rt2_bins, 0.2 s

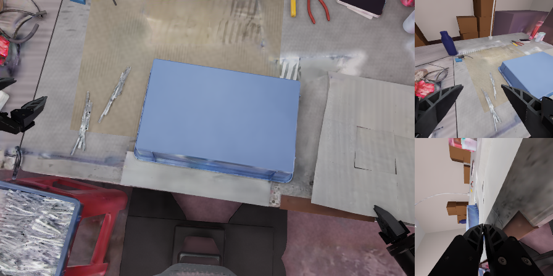R 189 -424 69, 83 46 -33, -28 -18 -94, 2. L 352 408 231, 73 -32 -60, -39 -92 1, 79. Camera 150 16 850, 23 0 -97, 10 -99 2

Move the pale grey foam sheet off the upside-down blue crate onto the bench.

0 99 138 113 126 136 142 255 128 128 128 128 128 128 0
